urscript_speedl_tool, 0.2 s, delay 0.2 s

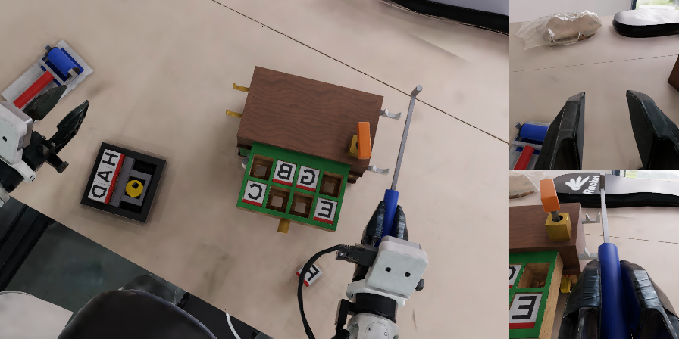R 158 696 84, 24 28 93, 96 4 -26, 16. L -225 692 222, 57 21 80, 81 -1 -58, 30. Camera 832, 0 98 19, 100 0 0

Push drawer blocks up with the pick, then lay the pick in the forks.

speedl(in_tool([0.006, 0.066, -0.112, 0.07, -0.02, 0.40]), a=5) # right
rq_move(255) # right
speedl(in_tool([0.000, 0.000, 0.000, 0.00, 0.00, 0.00]), a=5) # left
rq_move(160) # left
